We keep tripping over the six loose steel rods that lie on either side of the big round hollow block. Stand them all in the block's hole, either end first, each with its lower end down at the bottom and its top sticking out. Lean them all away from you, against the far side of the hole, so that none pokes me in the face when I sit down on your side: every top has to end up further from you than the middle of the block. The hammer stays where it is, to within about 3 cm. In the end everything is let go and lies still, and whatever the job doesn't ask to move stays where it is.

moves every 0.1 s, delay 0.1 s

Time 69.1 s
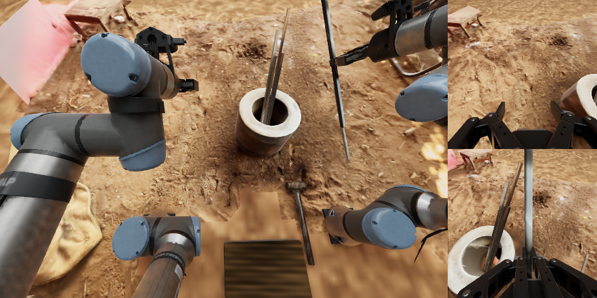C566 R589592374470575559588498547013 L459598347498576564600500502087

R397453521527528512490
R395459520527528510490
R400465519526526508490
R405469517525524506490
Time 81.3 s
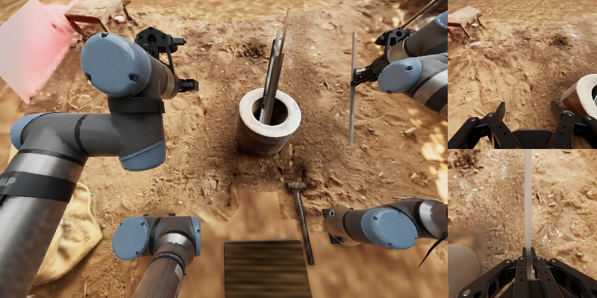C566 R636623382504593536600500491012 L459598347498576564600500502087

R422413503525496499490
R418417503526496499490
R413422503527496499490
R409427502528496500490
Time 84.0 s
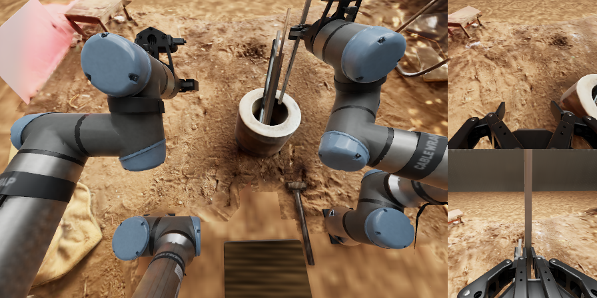C566 R557575384499536593600500502012 L459598347498576564600500502087

R510596491494506500490
R510605489493507500490
R510606486493506500490
R509605485493506501490
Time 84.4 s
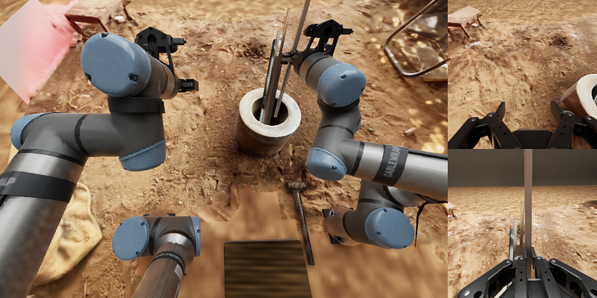C566 R559596383503540591600500497012 L459598347498576564600500502087

R507592484494505501490
R506580484494504501490
R504564485495502500490
R503551486496501500490
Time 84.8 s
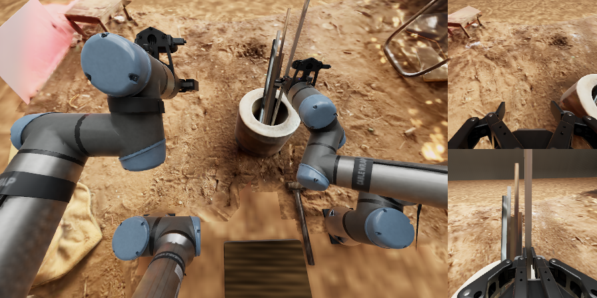C566 R560618379507545589600500492012 L459598347498576564600500502087

R502539488497500500490
R501530490
R501520493
R500513495
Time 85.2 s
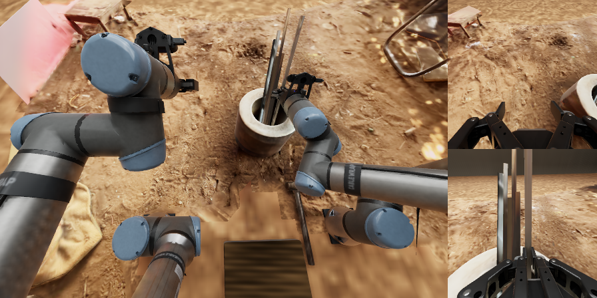C566 R561628376507548588600500492012 L459598347498576564600500502087

R500508497499500500514
R500505498499500500507
R501504499499500500507
R501503499499500499507
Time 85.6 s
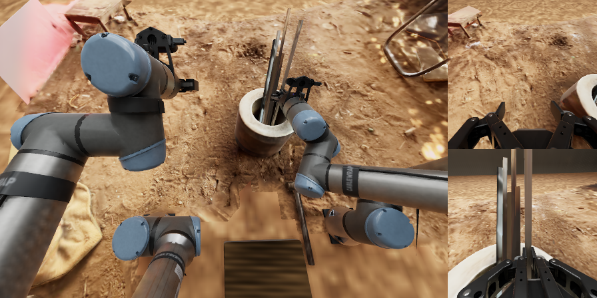C566 R561630375507548587600500492016 L459598347498576564600500502087

R501503499
hold
hold
hold
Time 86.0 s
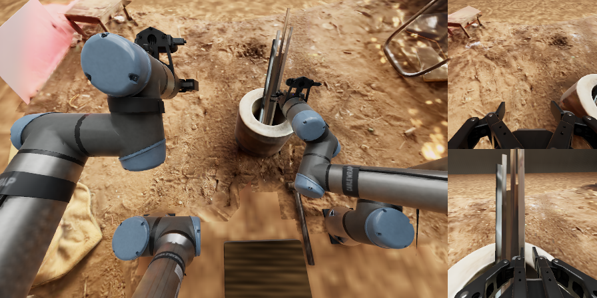C566 R561631375507549587600500492019 L459598347498576564600500502087

hold
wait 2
R501487493
R503475486
R516456473497499501512
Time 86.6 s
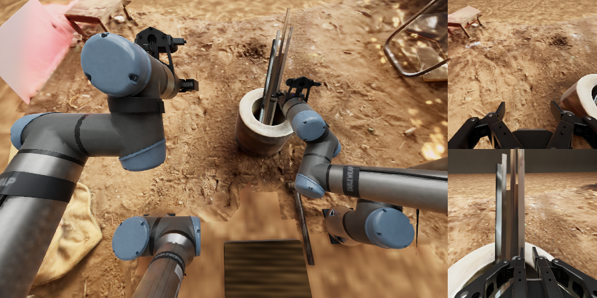C566 R561631375507549587600499492019 L459598347498576564600500502087

R530441462494498501512
R552438458489497501533
R571440457485496501532
R588447460481495501540
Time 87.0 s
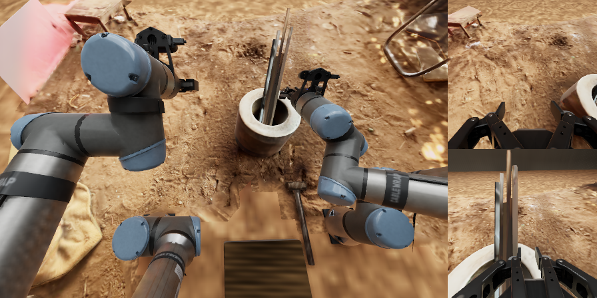C566 R565620368506551586600500493030 L459598347498576564600500502087

R599454463479494501540
R599459465478494501539
R596462466479494501533
R580466470482495501521
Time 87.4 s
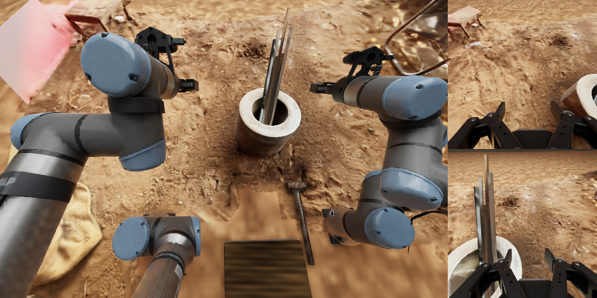C566 R589607359502566575600499498068 L459598347498576564600500502087

R566469474486495501516
R544477481491497501500
R527485488494498500500
R515491493497499500500
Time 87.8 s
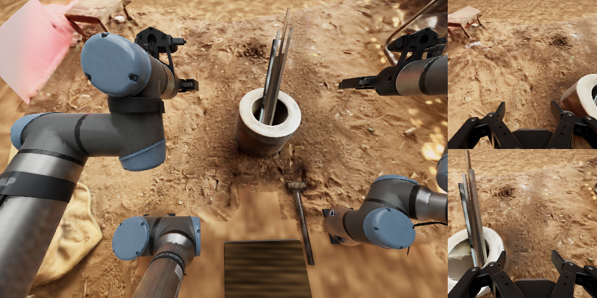C566 R606600352499575566600500502087 L459598347498576564600500502087

R507495497
R503497499
R501498500
hold
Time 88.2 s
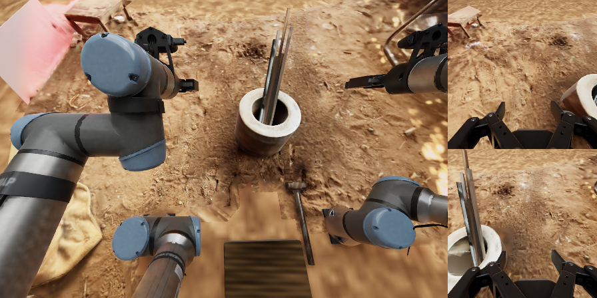C566 R609598351499577564600500502087 L459598347498576564600500502087

hold
hold
hold
hold
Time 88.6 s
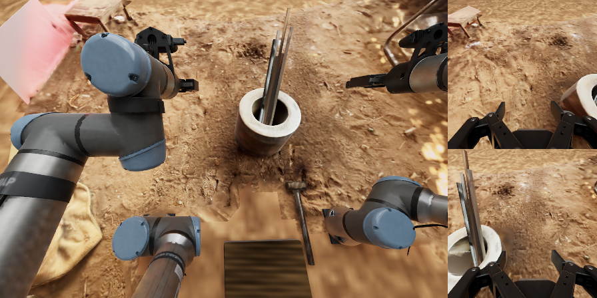C566 R609598351499577564600500502087 L459598347498576564600500502087

hold
hold
hold
hold
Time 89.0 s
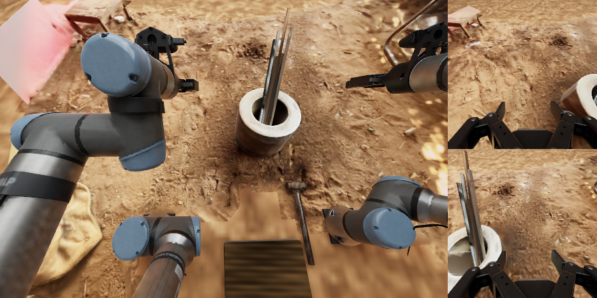C566 R609598351499577564600500502087 L459598347498576564600500502087

hold
hold
hold
hold
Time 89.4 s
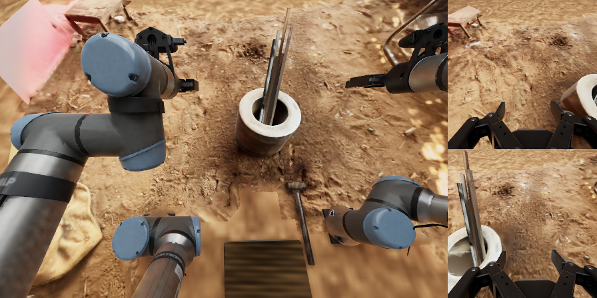C566 R609598351499577564600500502087 L459598347498576564600500502087

hold
hold
hold
hold
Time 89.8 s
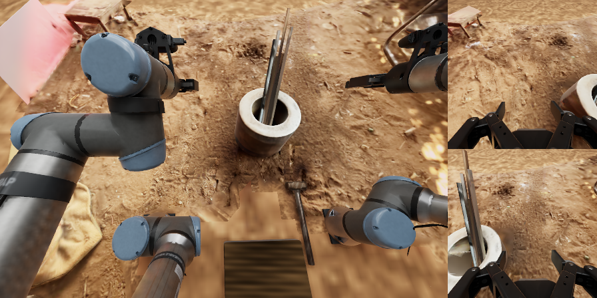C566 R609598351499577564600500502087 L459598347498576564600500502087

done
